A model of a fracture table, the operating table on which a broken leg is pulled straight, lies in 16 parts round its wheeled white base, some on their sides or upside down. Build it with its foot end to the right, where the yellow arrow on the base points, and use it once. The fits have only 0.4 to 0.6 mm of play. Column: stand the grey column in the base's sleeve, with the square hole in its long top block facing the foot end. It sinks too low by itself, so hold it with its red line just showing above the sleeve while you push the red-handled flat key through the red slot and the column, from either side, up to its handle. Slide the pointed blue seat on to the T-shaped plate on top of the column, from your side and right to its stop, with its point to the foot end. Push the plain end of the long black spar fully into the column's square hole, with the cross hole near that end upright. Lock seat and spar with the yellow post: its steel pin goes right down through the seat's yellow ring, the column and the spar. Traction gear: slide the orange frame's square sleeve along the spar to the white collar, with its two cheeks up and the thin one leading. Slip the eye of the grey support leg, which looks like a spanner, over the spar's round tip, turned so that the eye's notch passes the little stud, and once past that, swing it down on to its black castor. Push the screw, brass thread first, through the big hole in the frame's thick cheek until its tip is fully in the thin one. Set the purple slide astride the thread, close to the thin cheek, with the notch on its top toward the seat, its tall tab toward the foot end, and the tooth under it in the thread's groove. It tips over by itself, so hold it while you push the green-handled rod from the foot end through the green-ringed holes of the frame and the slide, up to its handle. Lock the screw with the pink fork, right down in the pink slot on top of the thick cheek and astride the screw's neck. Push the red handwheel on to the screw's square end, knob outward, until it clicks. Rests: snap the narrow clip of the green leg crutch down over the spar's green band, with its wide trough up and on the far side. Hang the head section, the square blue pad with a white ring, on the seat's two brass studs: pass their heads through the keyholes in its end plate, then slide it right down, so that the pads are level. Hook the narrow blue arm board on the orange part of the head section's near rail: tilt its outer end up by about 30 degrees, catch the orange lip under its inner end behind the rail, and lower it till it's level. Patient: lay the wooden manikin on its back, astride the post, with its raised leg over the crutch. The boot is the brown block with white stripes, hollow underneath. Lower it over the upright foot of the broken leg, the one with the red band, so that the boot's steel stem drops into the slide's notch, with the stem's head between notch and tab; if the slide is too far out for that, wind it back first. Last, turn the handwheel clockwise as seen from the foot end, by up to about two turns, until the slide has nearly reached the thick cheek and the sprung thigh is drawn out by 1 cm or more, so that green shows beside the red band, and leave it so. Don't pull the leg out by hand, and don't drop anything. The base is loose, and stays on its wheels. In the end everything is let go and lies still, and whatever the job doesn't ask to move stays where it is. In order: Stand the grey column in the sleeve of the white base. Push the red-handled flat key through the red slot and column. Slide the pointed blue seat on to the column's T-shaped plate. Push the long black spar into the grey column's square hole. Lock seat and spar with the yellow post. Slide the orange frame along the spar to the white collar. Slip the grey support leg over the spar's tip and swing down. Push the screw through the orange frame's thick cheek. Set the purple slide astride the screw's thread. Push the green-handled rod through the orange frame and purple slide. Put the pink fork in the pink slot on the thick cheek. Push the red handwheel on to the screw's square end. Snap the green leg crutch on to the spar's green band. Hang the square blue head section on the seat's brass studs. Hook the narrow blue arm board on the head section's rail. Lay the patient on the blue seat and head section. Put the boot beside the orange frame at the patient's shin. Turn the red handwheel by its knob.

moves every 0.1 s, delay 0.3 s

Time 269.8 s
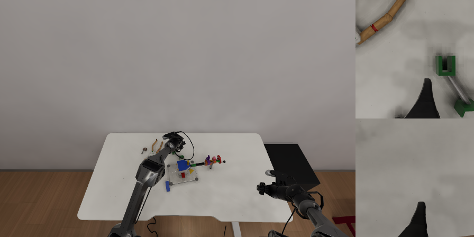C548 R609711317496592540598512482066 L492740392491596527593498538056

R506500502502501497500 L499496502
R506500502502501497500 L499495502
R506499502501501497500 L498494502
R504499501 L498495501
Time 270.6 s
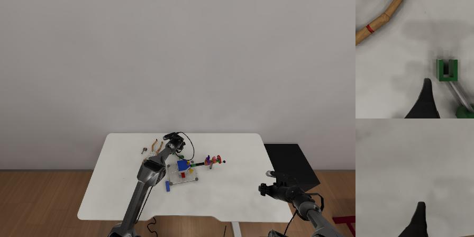C548 R611711316500591541598507483066 L492742393490596527592499538056

L500498500
L500498500
hold
hold
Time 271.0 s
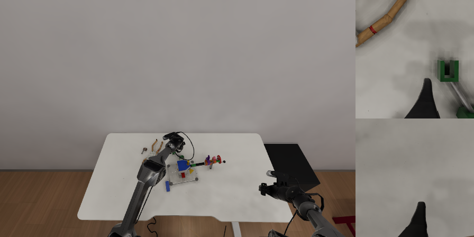C548 R611711317501591541598507482066 L492742393489596527592499539056

hold
L500507503
L499517505
L498523508500501500495
L496529507499501501495
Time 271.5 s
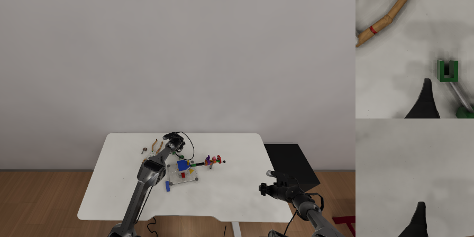C548 R611711317501591541598507482066 L492741393489596528592499539056

L496526506499501501493
L498521506500501500495
L498515505500501500495
L499511505
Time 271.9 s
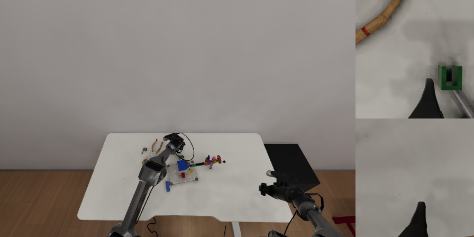C548 R611711317501591541598507482066 L492747395489596527592500539052

L500508503500501500490
L500506502500501500491
L500506500500501500490
L499506500499501500494
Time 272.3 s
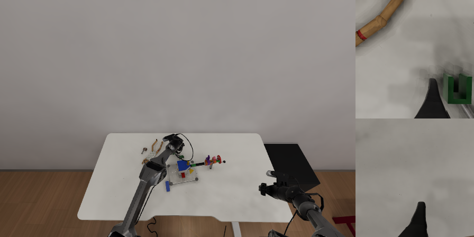C548 R611711317501591541598507482066 L491750396489596527592500540045

L499506500499501500491
L499506500500501500494
L500504500500501500470
L501502500500500499473
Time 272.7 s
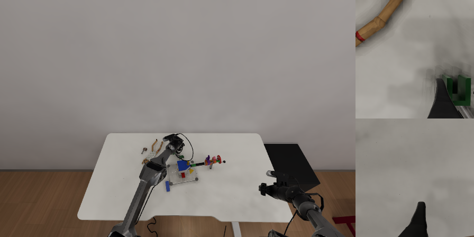C548 R611711317501591541598507482066 L491751396489596527592500539032

L501501500500500499479
L501501500500500500479
L501501500500500500479
hold
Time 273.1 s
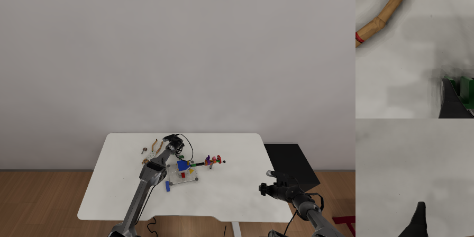C548 R611711317501591541598507482066 L490752396489596527592500539022

R495495508501500502500 L500489500
R489491516502499504500 L500477499
R478481530503499507500 L506457494500498496490
R468473540503499510500 L512437490499496492490
R456466545503500513500 L524427479498492484490
R450464545502500514500 L534426469497489478490
R442463539501499515495 L544434456493485473490
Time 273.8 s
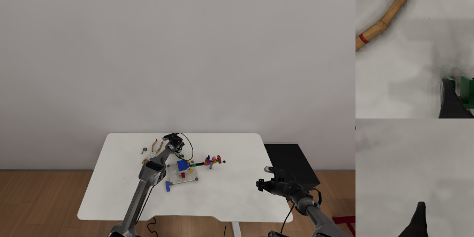C548 R607707323496590543598512484066 L491746396490596527592498539022

R439463535500499515495 L552442449490483470490
R435463528499499514494 L556447445486481468490
R433463523498499514500 L557450443484480467490
R431463515497500514495 L555449443482479467490
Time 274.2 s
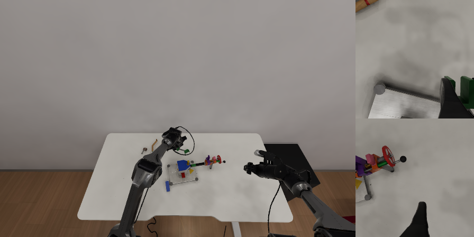C548 R590696339483587546595526486063 L500724387509597522584481551022

R430464510496500514500 L553447443481479467490
R437468504496500512500 L548458447478480471490
R444471500496499510500 L543470450476481474490
R459485501497499507500 L534486460478484481490
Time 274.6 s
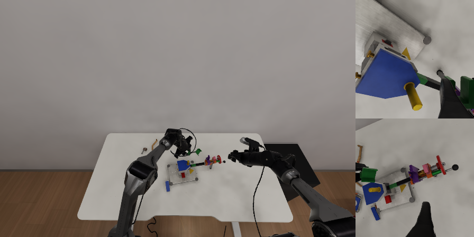C548 R568684347468584545590541487057 L516709369537592510560468573022

R470496503498500505500 L526496468480487486490
R483505505 L519498478486491491490
R490506507 L514497484490494493490
R494503507 L511496489493496495490
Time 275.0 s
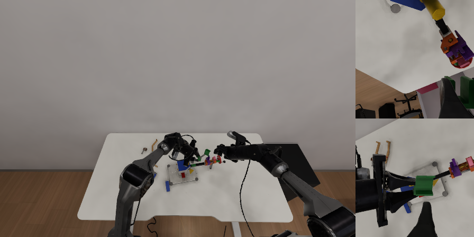C548 R550676348459582541586550486056 L528703354558581499535476591022

R495501506 L509496491495497496490
R497499505 L507496493497499498490
R498498503 L505496493
R499497503 L505496494
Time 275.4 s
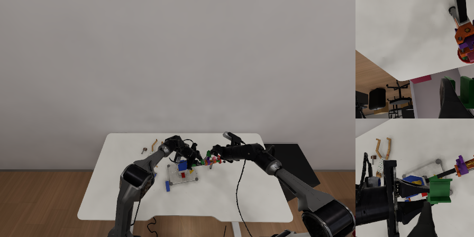C548 R547679349459582540585550485056 L531703350563577495527484595022

R499497502 L504496495
R499496502 L504496495
R499496502 L504496495
R499497502 L503496495
R500497502 L502496497
R500497501 L501497498
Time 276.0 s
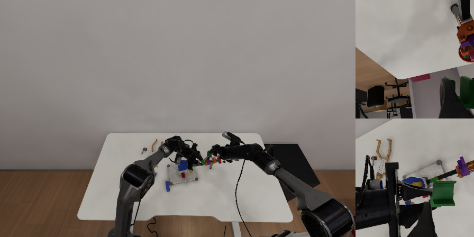C548 R546680350459582540585550485056 L532703350564577495526485596022

L500497499
L500498499
hold
hold
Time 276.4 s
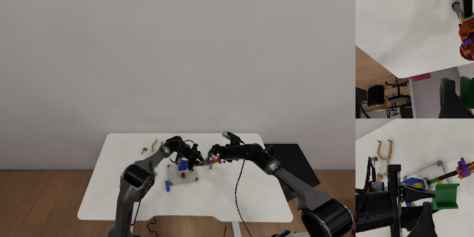C548 R546679350459581541585551485056 L533703349564577495525486596022

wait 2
R496507504
R492514508
R489520511
R487524511
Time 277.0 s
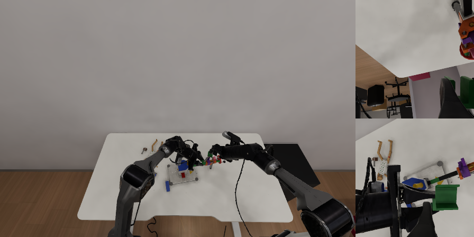C548 R546679350459581541585551485056 L533703349564577495525485596022

R489520509499499500494
R491516507500499500494
R493511504
R495508502
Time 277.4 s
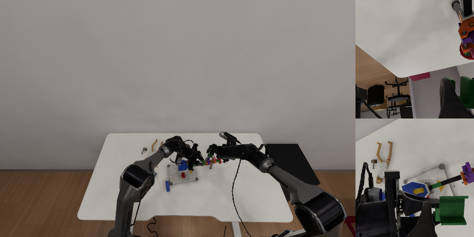C548 R543684354459581541585551485055 L533703349564577495525485596022

R497507500499500500491
R498506499499500500491
R498506499498500500490
R498505499498500500494
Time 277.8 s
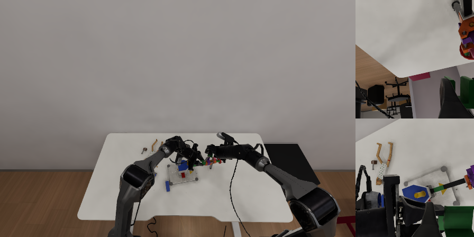C548 R542687356458580542585551486049 L533703349564577495525485596022

R498505498498500500492
R499504499499500500494
R499502499499500500465
R500502499499500500467
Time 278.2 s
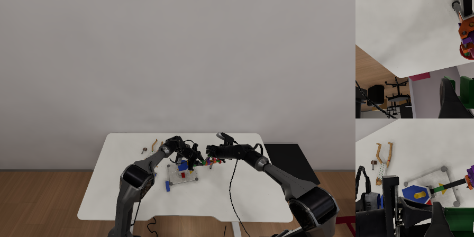C548 R542688356458581542585551486036 L533703349564577495525485596022

R499501499500500500473
R499501499500499500473
R499501499500500500473
hold
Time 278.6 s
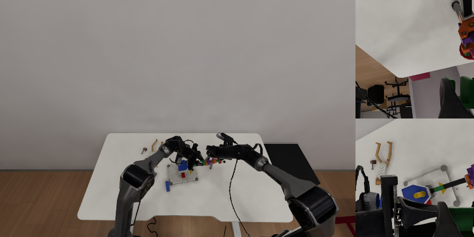C548 R541688356458581541585551486028 L532703349564577495525486596023

L501500500500500500518
L501500500500500500518
L500500500500500500515
R502501501
R503501501
R503500501 L499499502
R502500501
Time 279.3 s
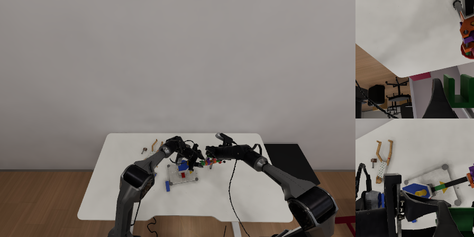C548 R540688355458581541585551486028 L533703349564577494526486596039

R502499501
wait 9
L493492500
L486483499
L479478500501501500500
L474478502502501501500
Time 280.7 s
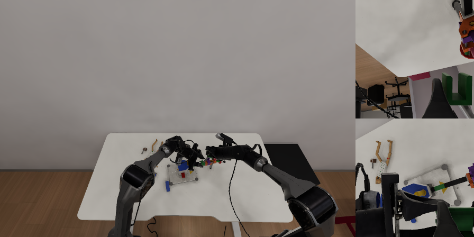C548 R541689355458581541585551486028 L533702349564576494525486596039

R492506501499495495490 L458488507510503504500
R484513503499491490490 L444497511516506507500
R471525509501484479490 L426506511524509511500
R460536512502479470490 L416511512528511513500
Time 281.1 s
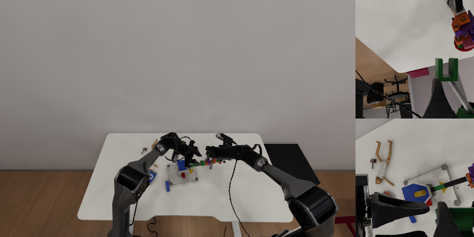C548 R541689355458581541585551486028 L527694350565576496525484596039

R459537515505480467490 L411514507530513517500
R463535516508483467490 L410514502530514519500
R474529513508488475490 L411515493529516522500
R481524511507492482490 L412516486527517524500
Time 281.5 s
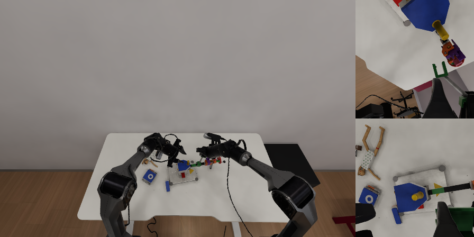C548 R531696359470588536595531502028 L503694353558581508535466587039

R490519506504496491490 L414517478525519527500
R495516504503498495490 L416518471523520529500
R497511501 L420520463520522531500
R496509500 L424521457517524533500
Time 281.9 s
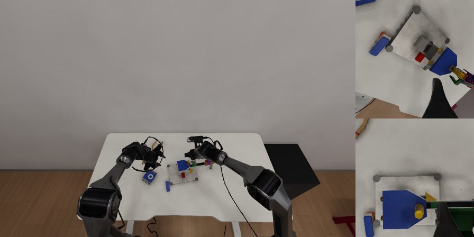C548 R523706363489591539599505516028 L475698350543587525556453568039

R496507499 L433522453513524533500
R497506498 L441521451510523532500
R497505498 L456518459507520527500
R497504498 L467515466505517523500
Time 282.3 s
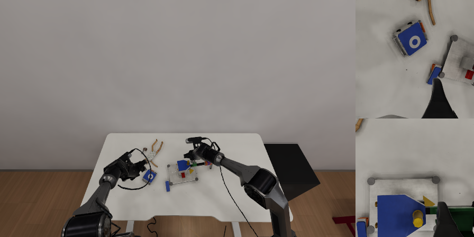C548 R523709364491591541599503516028 L449703337523590536582462542039

R497504498 L478511477503512517500
R497504498 L484508483502509513500
R497503498 L489506489501506509500
R498502499 L491505493501505507500
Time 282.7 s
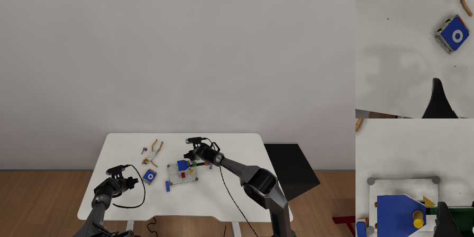C548 R523709364491591541599502516028 L436709323508591540596483522039

L494504496501503505500
L495503498501502504500
L496502499500501503500
L497502500
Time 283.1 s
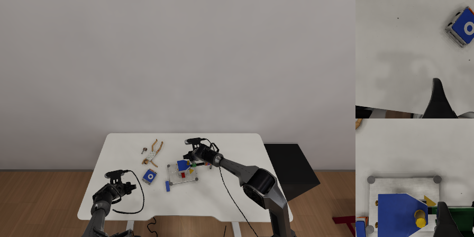C548 R522710364491591541598502517028 L433710320503591540598490516039

L497502500
L497501500
L498501500
hold
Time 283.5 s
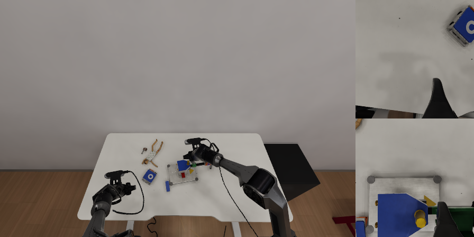C548 R522710364491591541598502517028 L432710319502591541599491515039

hold
hold
hold
hold
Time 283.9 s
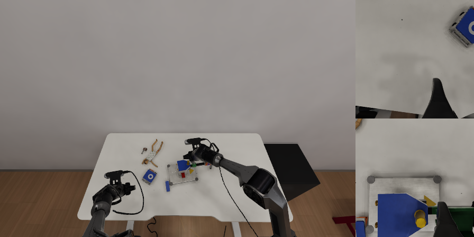C548 R522710364491591541598502517028 L431710320501591541599493515039

R500500500
R501501501
R501501501500501501490
R501502501
R502502501
R502502501
R503503501
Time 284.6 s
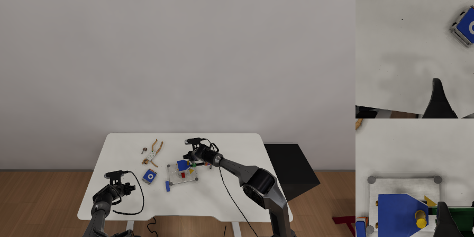C548 R522710364491591541598502518028 L431710320500591541599493515039

R503503501
R502502502
R501501502
R500500503
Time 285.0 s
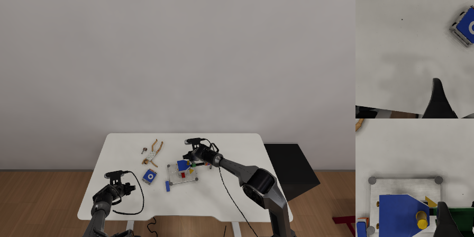C548 R522711364491591541598502517028 L431710320500591541599493515039

R500499504
R500498505
R500499505
R500499504
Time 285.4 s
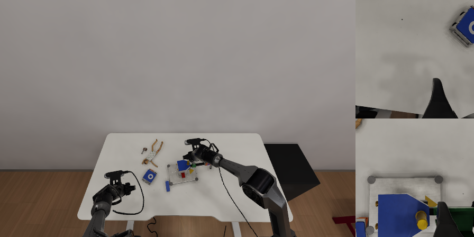C548 R522711364491591541598502517028 L431710320500591541599493515039

R501499503
R501499502
R500498501
R500498501
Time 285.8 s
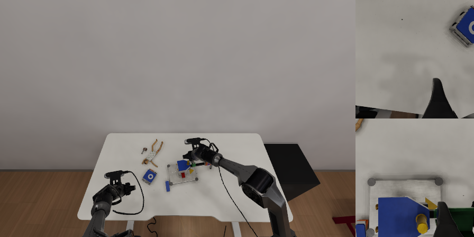C548 R522711365491591541599502517028 L431710320500591541599493515039

R500498501
hold
hold
hold
hold
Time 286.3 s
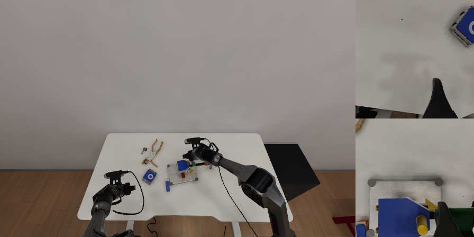C548 R522711365490591541598503517028 L431710320500591541599493515039

R500501501498500500490
R499501502496500500490
R499502503494500499490
R499502503494500499490
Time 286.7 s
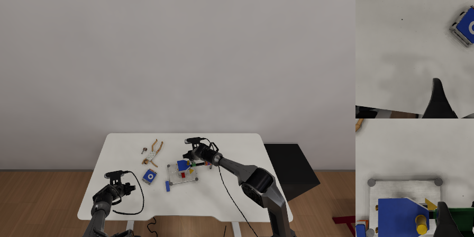C548 R522711365491591541599503517028 L431710320500591541599493515039

R499502503494499499490
R500503503494499499490
R500503503494499499490
R500502503494500499490
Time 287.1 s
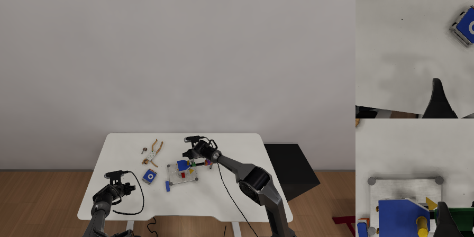C548 R521712367491593535599503517028 L431710320500591541599493515039

R500502503494500499490
R500502503494500499490
R500502503495500499490
R500502503495500499490
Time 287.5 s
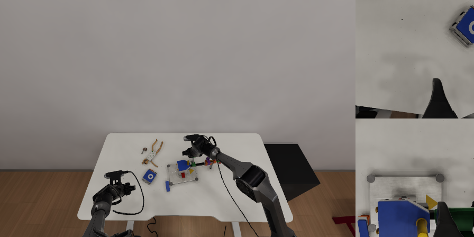C548 R521713368492595529599503517028 L431710320500591541599493515039

R500503502495500499490
R500504502495500499490
R500504501496500499490
R500504501496500499490
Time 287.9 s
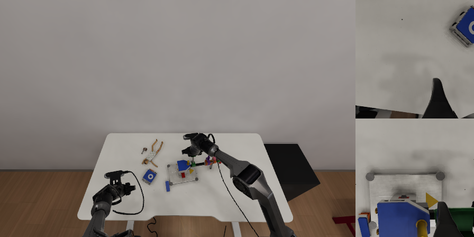C548 R521713369493597523599503517028 L431710320500591541599493515039

R500504501497500499490
R500504500
R500503500
R500503500
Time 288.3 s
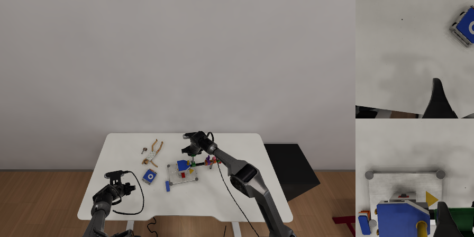C548 R521714370494598519599503517028 L431710320500591541599493515039

R500503500
R500503500
R500503500
R500503500
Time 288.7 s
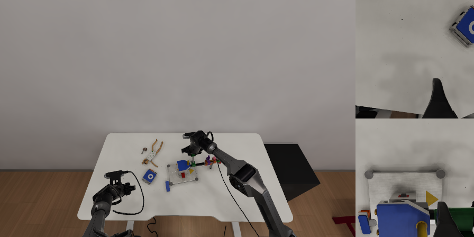C548 R521714370494598518599503517028 L431710320500591541599493515039

R500503500
R500502500
R500502500
R500502500
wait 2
R500497499
R500498499
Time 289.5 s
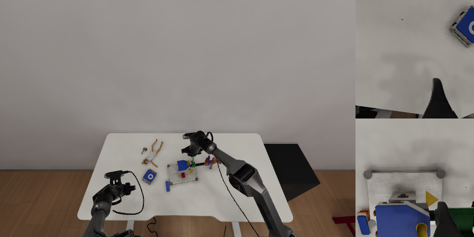C548 R521715370494598517599503516028 L431710320500591541599493515039

R501501500500500501490
R501504500500501502490
R501506500
R501507500
R500505500
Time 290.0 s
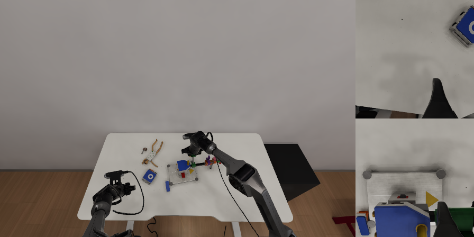C548 R521716370494598517599503516028 L431710320500591541599493515039

R500503501
R499502500
R499502500
R500502500
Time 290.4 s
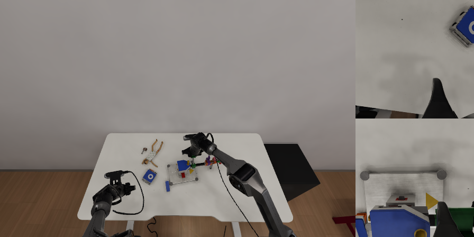C548 R521719370494598517599504516028 L431710320500591541599493515039

R500502500
R499501501
R499501500
R500501500
hold
R500500500
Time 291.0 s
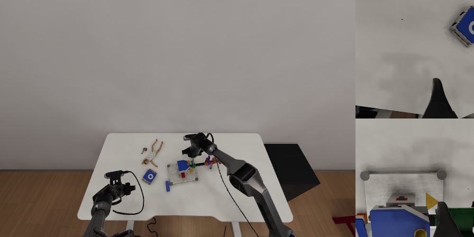C548 R521719370493598517599504516028 L431710320500591541599493515039

R500500500500500500516
R500500500500500500516
R500500500500500500514
hold
R500497500
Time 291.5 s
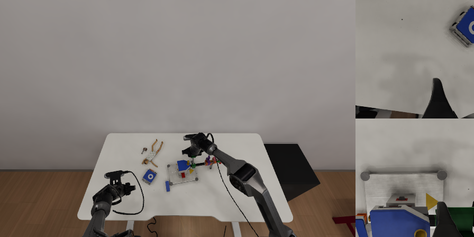C548 R521719370493598517599504516035 L431710320500591541599493515039

R500497500
R500498500
R500498500
R500498500
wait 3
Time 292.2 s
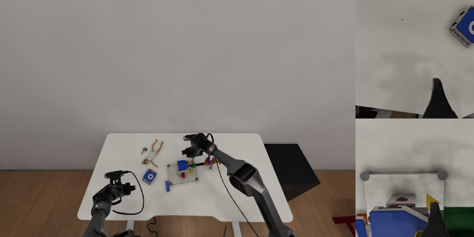C548 R521719370493598517599504516042 L431710320500591541599493515039

R500490497 L502502504498497497500
R500480494 L503504508496493495500
R503473494 L506507519491486492508
R505468497 L509508527488481491508
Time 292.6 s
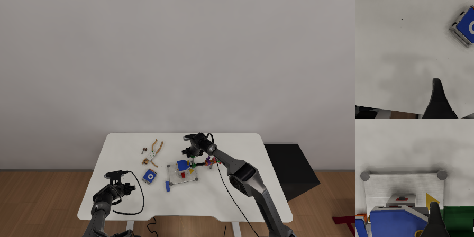C548 R521719370493598517599504516042 L432711319501591541599493515039

R515469500501500502500 L512513533486475491518
R525473503501499503500 L514517535486472493514
R548478505501500504500 L517522536487470496521
R567482507501500505500 L520524537488469499515
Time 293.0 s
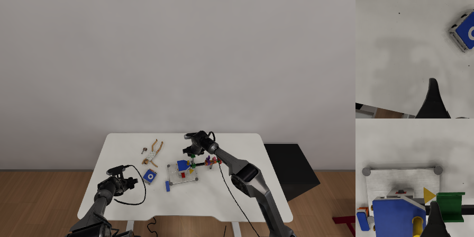C548 R523713368494598516599504515042 L434713326503595532595487530049

R580485503502501506500 L523528537490468502521
R584485498504502506500 L525530536492468505514
R583488489505503506500 L525531533495470507517
R581490482507503505500 L525530530498472508511
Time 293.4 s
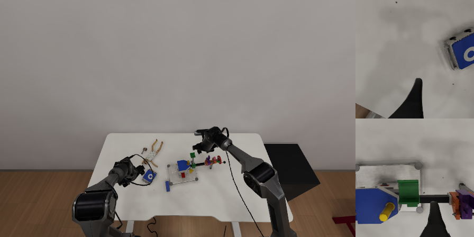C548 R539706368490598515599508514042 L440721338498598518580491560076

R578493472508505504500 L518527522500479506510
R576495466509506503500 L511525516501484505505
R571499458510507502500 L502521509500491503500
R568503452510508500500 L498517506501496502500
